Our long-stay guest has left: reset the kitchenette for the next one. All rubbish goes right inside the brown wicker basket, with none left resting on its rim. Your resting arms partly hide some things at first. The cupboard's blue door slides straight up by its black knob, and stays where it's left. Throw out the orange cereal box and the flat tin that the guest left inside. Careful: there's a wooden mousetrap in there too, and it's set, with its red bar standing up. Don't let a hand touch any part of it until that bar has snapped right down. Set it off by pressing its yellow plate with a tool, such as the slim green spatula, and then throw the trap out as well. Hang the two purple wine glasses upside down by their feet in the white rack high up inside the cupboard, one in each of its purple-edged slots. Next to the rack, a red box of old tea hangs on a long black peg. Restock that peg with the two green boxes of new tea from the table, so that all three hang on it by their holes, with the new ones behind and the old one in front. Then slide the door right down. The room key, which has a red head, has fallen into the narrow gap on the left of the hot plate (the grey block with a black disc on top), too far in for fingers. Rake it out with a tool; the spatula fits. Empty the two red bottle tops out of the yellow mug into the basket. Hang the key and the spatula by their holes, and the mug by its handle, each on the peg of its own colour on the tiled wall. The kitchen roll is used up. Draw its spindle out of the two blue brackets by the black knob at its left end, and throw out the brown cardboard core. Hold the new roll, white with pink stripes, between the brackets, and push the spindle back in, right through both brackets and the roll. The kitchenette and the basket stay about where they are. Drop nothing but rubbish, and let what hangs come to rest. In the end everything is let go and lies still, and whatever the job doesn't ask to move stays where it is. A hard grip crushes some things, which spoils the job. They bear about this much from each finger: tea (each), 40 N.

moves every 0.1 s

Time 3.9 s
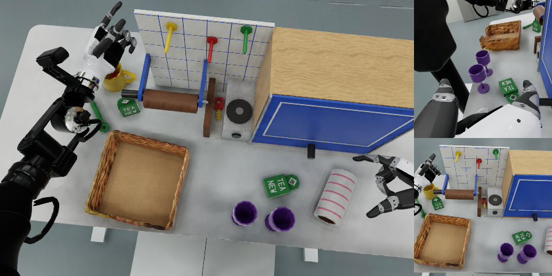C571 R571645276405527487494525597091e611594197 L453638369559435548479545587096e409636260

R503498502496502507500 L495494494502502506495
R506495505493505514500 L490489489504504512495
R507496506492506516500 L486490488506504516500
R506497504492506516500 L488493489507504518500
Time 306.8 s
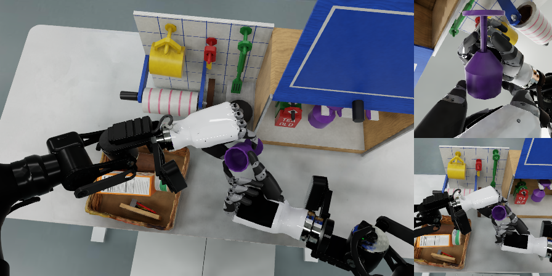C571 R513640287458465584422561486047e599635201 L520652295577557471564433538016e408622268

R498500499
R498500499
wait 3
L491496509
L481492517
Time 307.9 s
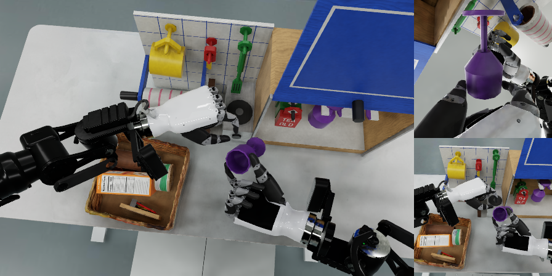C571 R515641286458463583425565491047e600634199 L510645301580555475560433544016e401618265

R525517489507506489490 L470484501494491497500
R522515490507507487490 L467485501493490497500
R515509493505505491490 L475491501495492498500
R514508494505504491490 L475492499492493496500
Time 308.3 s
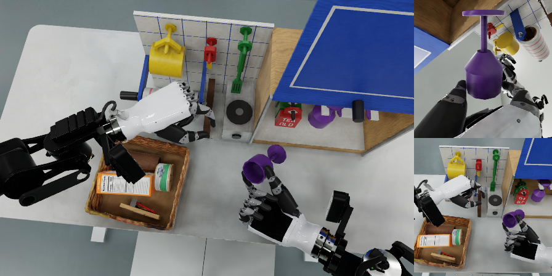C571 R522646283459461582436576504047e603629192 L499639302585549480551435557016e390614259

R516508495508505488490 L469490498488491494500
R512507495505504491490 L475493499492493496500
R512507495505505490490e505488493 L477496500491493497500
R515507496508506486490 L473494500486491494500
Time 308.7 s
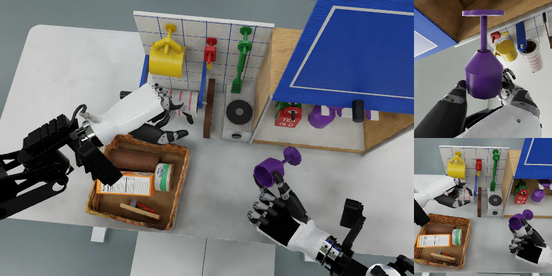C571 R527648281458459581450585517047e604625188 L488636302591539483538442572016e383611252

R517507496508506484490 L470496501484490494500
R516507495508506484490 L472498502485490495500
R516507495507506484490 L474500504485490495500
R515508496507506484490 L474502505484490495500
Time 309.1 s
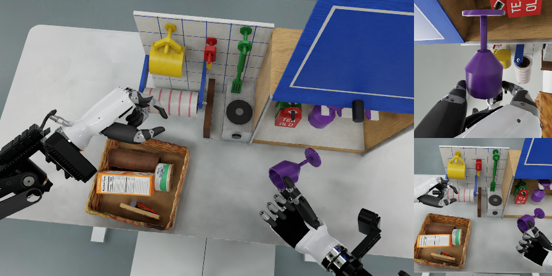C571 R534650280455459580474591532047e605621185 L477634304596527489522458588016e377607244

R515507497507506484490 L472505508485490494500
R515506497507506484490 L471507512486490493500
R514506497507506484490 L483506508491494496500
R514506498506506484490 L494504502498498500500
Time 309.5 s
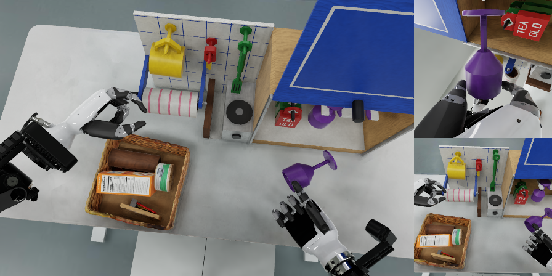C571 R540652280452462579501590544047e605620183 L469636307598519496510472595016e375605240

R514504499506506484490
R514503499506505484490
R514504499506505483490
R514504500506506483490
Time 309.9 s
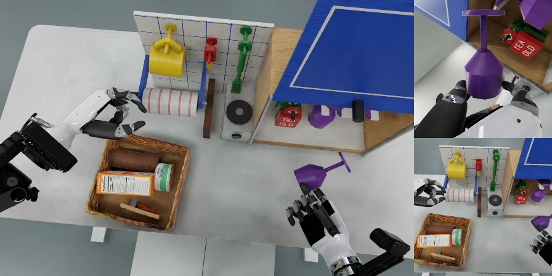C571 R546653280449467579527581552047e605620182 L468636307598519496510472595016e375605240

R514503501506506484490
R513503502506506483490
R514504502505506483490
R514502503505505483490
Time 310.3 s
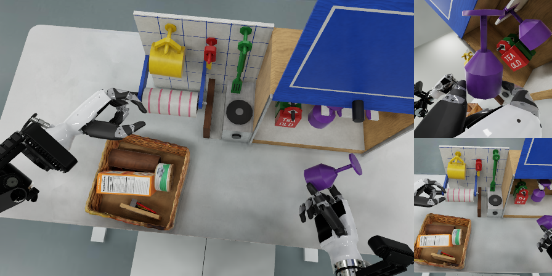C571 R552654280448473581551567555047e603623181 L468636307598519496510472595016e375605240

R515502505505505482490
R515502506505505482490e481522478
R515501507505505483490e465533462
R516515500500508485490
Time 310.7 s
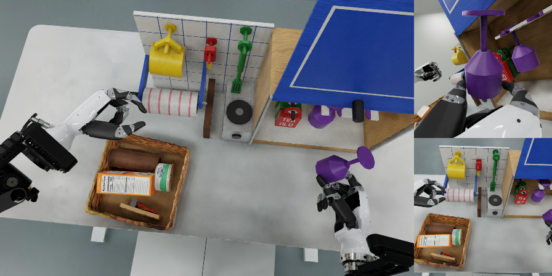C571 R558652284446481582570543557047e596631175 L468636307598519496510472595016e375605240

R516515502500507486490
R517508507501506485490
R517505512501506483490e478520496
R516506514501506483490e480520502
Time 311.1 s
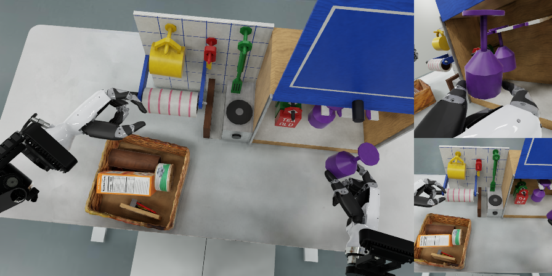C571 R566654288449493586583521551047e587639171 L468636307598519496510472595016e375605240

R515506516501505486490
R513503517501504490490
R511501515500503491490e491512510
R508501512500503493490e488512506
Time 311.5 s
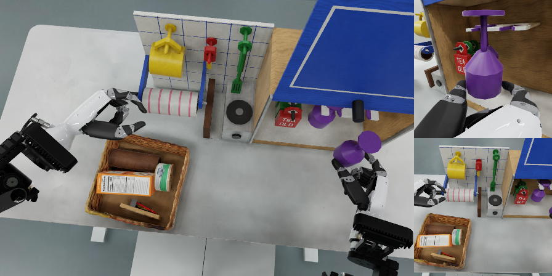C571 R571655293453500588588507547047e584643175 L468636307598519496510472595016e375605240

R504503509500502497490
R504502508500502498490
R504501507
R503502506500501498490e483511500
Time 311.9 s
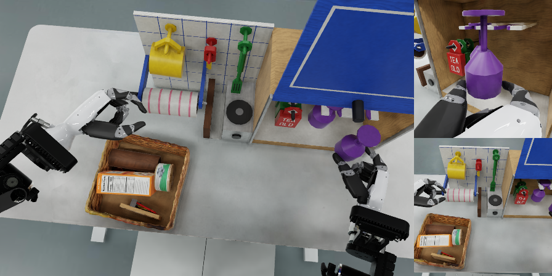C571 R572655297455502589589502545047e581646177 L468636307598519496510472595016e375605240

R503502506e478513498
R501507504498502501490
R503504504498502499490
R502501504e485508501
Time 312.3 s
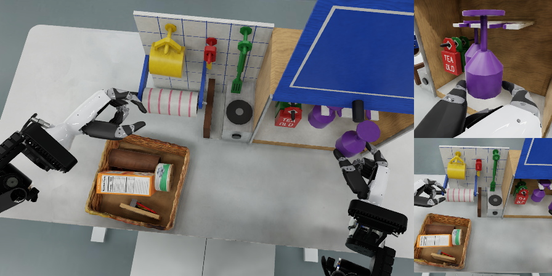C571 R573655299456504590590500544047e576650178 L468636307598519496510472595016e375605240

R501501502e485507499
R499505499
R501503499
R501503499
R501503499
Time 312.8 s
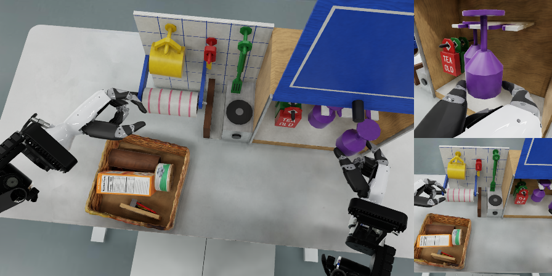C571 R573656299457504590590501543047e573651178 L468636307598519496510472595016e375605240

R501502499
hold
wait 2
R500500503
R500500505
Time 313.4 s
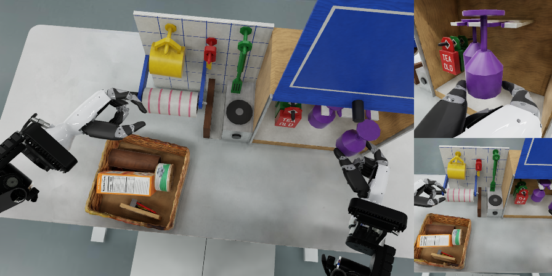C571 R573656299457504590590501543047e573651178 L468636307598519496510472595016e375605240

R499500507e488507505
R499499505e486507503
R498500504
R500500505
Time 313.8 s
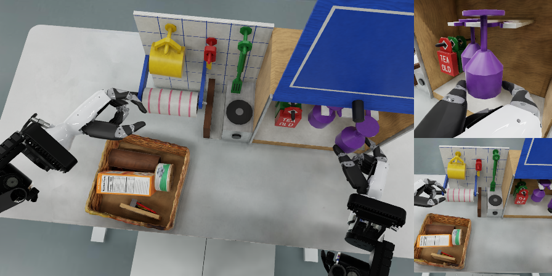C571 R573657301457504590590501543047e570653179 L468636307598519496510472595016e375605240

R500499507
R500499505
R500499505
R501499506
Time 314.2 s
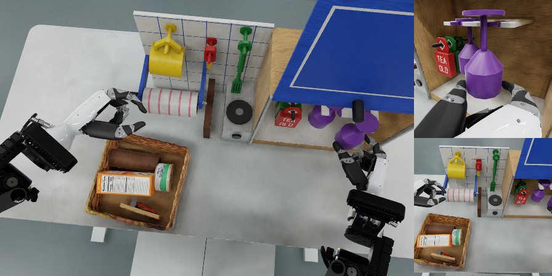C571 R574657303457504590590501543047e570654181 L468636307598519496510472595016e375605240

R500498507
R500499505
R500499505
R500499506
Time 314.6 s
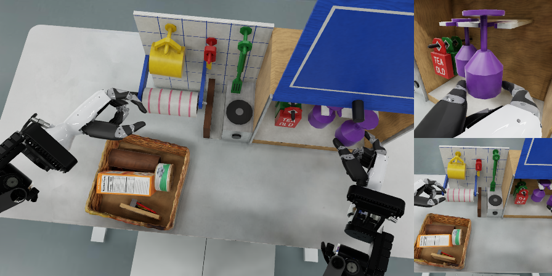C571 R574657305457504590590501543047e570654183 L468636307598519496510472595016e375605240

R500498507
R500499505
R500499505
R500499506
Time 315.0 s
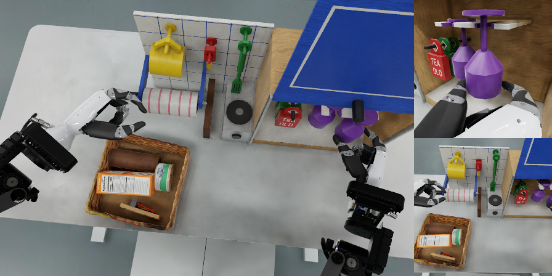C571 R574657307457504590590501543047e570655185 L468636307598519496510472595017e375605240

R500498507
R500499505
R500499505
R500499506
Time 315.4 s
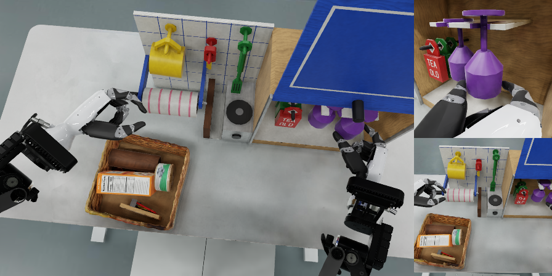C571 R574657309457504590590501543047e570655187 L468636307598519496510472595017e375605240

R500498507
R500498505
R500499505
R500499506
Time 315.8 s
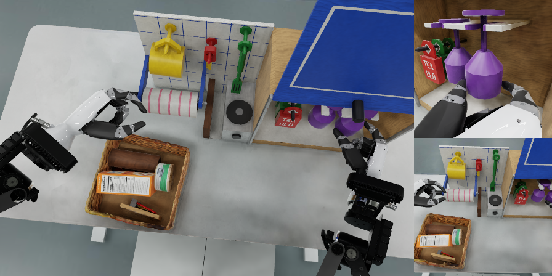C571 R575657311457504590590501543047e571655189 L468636307598519496510472595017e375605240

R500499507
R500498505
R500498505
R500499506
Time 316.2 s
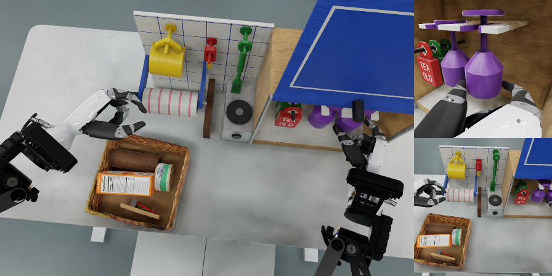C571 R575657313457504590590501543047e571655191 L468636307598519496510472595017e375605240

R500499506
R500499505
R499499503
hold
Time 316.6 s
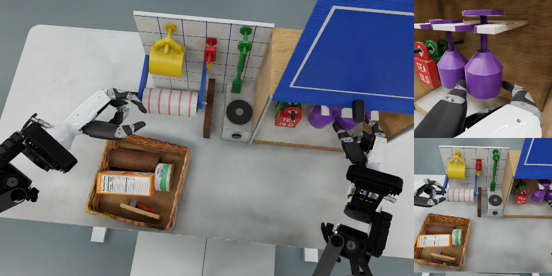C571 R575657314457504590590501543047e571656192 L468636307598519496510472595017e375605240

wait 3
R500501500
R500504500
R499504500500500500514
R499503500499500501514
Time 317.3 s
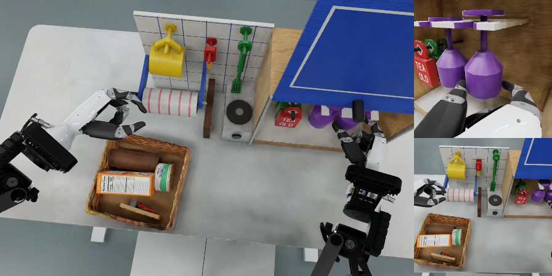C571 R575657314457504590590501543047e570656192 L468636307598519496510472595017e375605240

R499501500499500500511
R500500500500500500505
hold
hold
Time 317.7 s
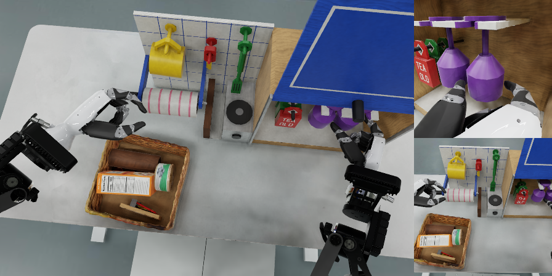C571 R575657314457504590590501543053e570656192 L468636307598519496510472595017e375605240

hold
R504502488
R508503476
R509506471
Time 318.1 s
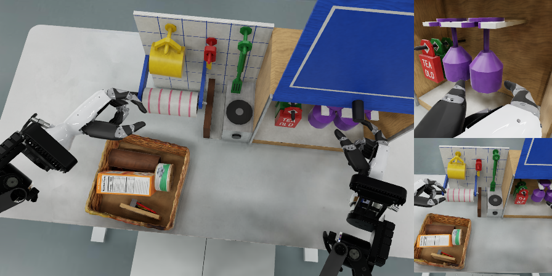C571 R576657310457503590590501543053e571655188 L468636307598519496510472595017e375605240

R509506471
R506502473499498501500
R503498476500496503500
R501491476500494505500
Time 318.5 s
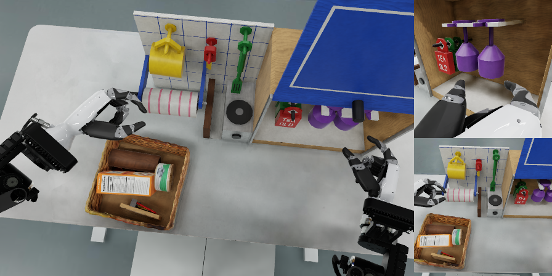C571 R579656299453501588588505547053e573651176 L468636307598519496510472595017e375605240

R500486475500492506500
R496475474500489508509
R494467473500488510509
R490462477501487510512
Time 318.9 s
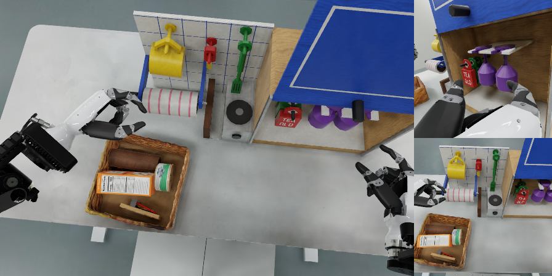C571 R578645290443492582580514558059e577644167 L468636307598519496510472595017e375605240

R489462481500486510510
R487461486500485510510
R485462489501485509507
R484463493502485509509
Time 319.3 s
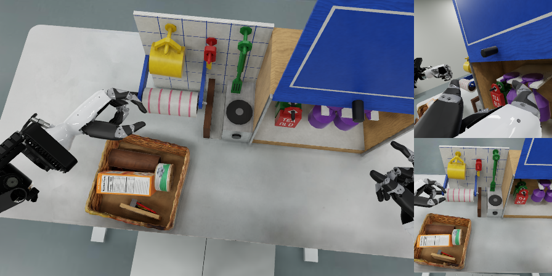C571 R573626284429477566561526575071e584635163 L468636307598519496510472595017e375605240

R483465496501485509508
R481468500501486509505
R478470503502487509500
R480477506502489507500
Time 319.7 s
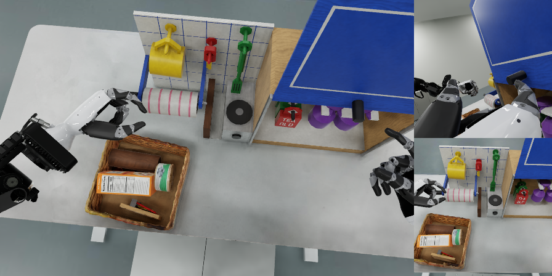C571 R566614283422466553543532584076e590633167 L468636307598519496510472595017e375605240

R481484507501491505500e515495517
R486490505500495503500e510496512
R492495504
R493498503500499501500
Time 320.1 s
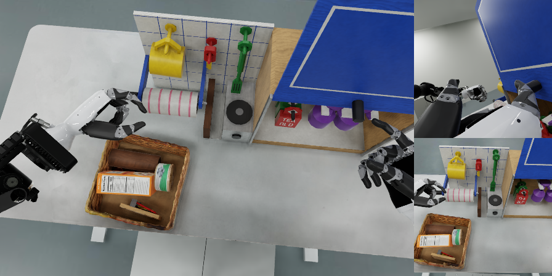C571 R560610286420461546534534588076e594632173 L468636307598519496510472595017e375605240

R494497502
R495497502500498501500
R494498502
R496499502500499501500
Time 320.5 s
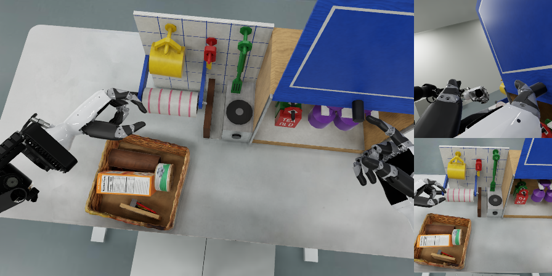C571 R557609287420460545532535588076e595632175 L468636307598519496510472595017e375605240

R498499501
hold
hold
hold
R495500508
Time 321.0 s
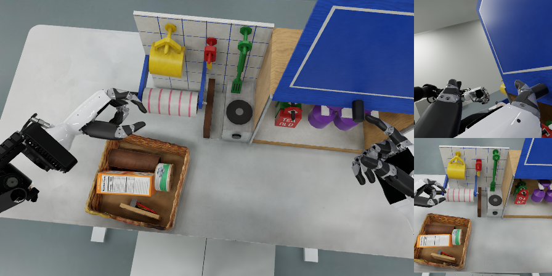C571 R557609287420460545531536588076e595633176 L468636307598519496510472595017e375605240

R489499515
R490500513
R493504509
R498518505496500501500
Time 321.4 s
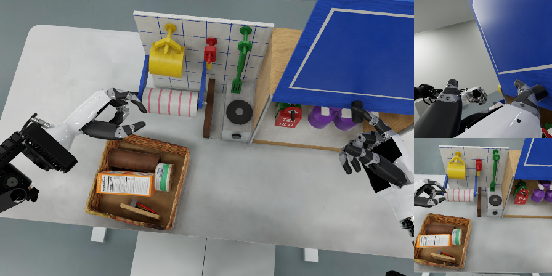C571 R553612292420460545531536588076e595635181 L468636307598519496510472595017e375605240

R500529503492499501500
R500536502490499500500
R501536501490499500500e504494497
R501528500492499500500e505494498
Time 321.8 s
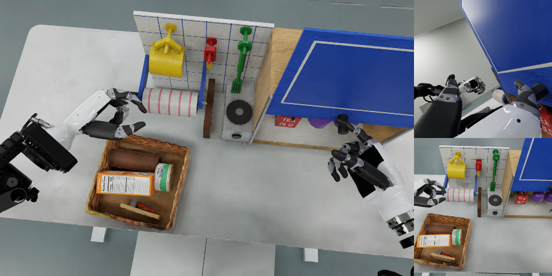C571 R553625293420465548529548583076e596635180 L468636307598519496510472595017e375605240

R501528501492499499500
R500533501491499500500
R500528501493499500500
R500527502493499500500
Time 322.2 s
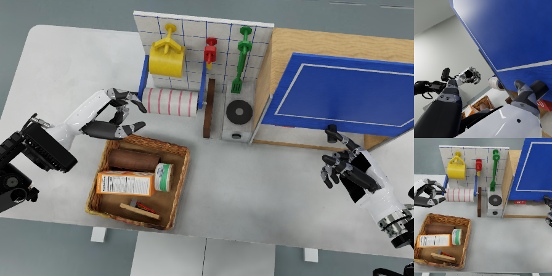C571 R553638293419471551528557577076e596634181 L468636307598519496510472595017e375605240

R499532502491499499500e504497506
R499526502493500499500e505496505
R501524503493501499500
R501529503492500500500
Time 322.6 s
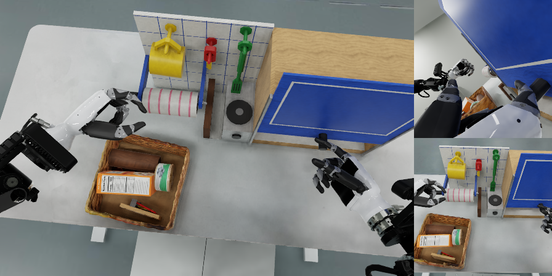C571 R553650294419478554528566570076e597634183 L468636307598519496510472595017e375605240

R501526502493500500500
R500521503494501500500
R500519503495501500500e504498507
R500515502496500500500e505496506
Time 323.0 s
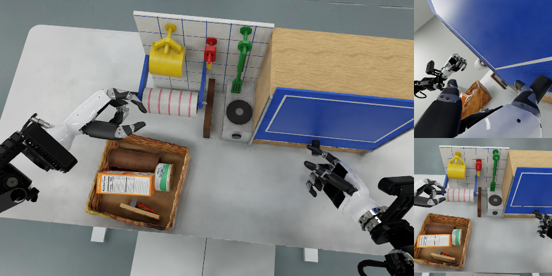C571 R552659295419482556528572563076e597635185 L468636307598519496510472595017e375605240

R502510502497500499500
R501510502497500499500
R501510501
R501505501
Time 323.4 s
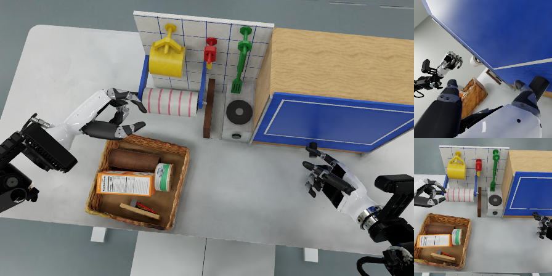C571 R553663295419485557529574561076e598635186 L468636307598519496510472595017e375605240

R500504501499501500500
R499505501e504495503
R499506500498500500500e505495504
R503504501
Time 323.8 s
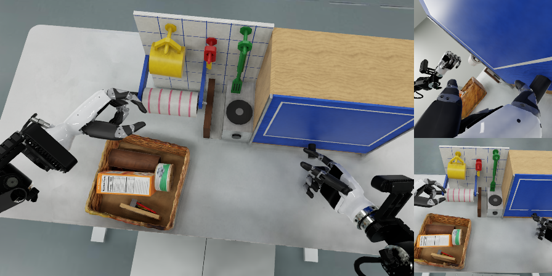C571 R552665295420485558529576559076e598634187 L468636307598519496510472595017e375605240

R502505501499500499500
R500504501
hold
hold
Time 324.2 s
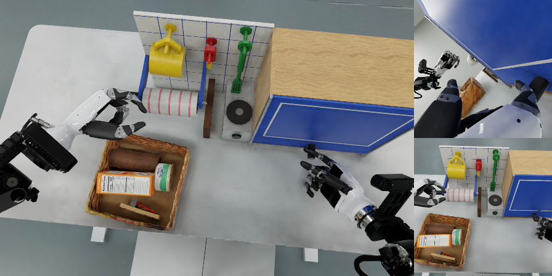C571 R552666296420486558529576559076e598634188 L468636307598519496510472595017e375605240

R500502499
R500502499
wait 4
R500495494
R500489490500498499500
R502484486500495497500
R504483484501493496500
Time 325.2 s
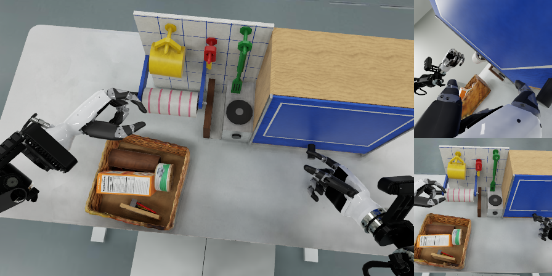C571 R553661292417487554528575560076e601629186 L468636307598519496510472595017e375605240

R508482479502489495500
R512483475501486494500e518458493
R512490481501489494500e515464497
R510496489501494495500
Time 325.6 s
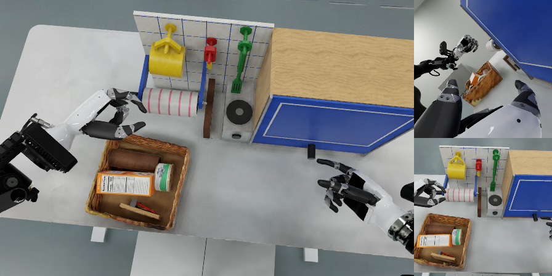C571 R556654284409492540522571566076e606617183 L468636307598519496510472595017e375605240

R505497493500496497500
R503497494500496498500
R502498494501496498500
R503498495501496498500
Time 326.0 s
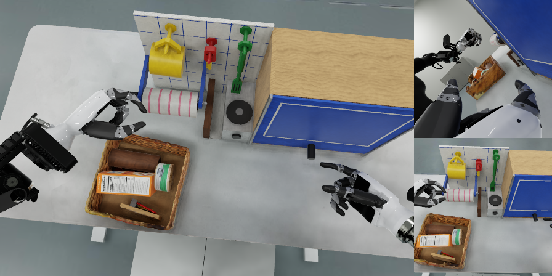C571 R557653282406494534520570568076e607614183 L468636307598519496510472595017e375605240

R503498495500496498500
R503497496500497499500
R501497499
hold
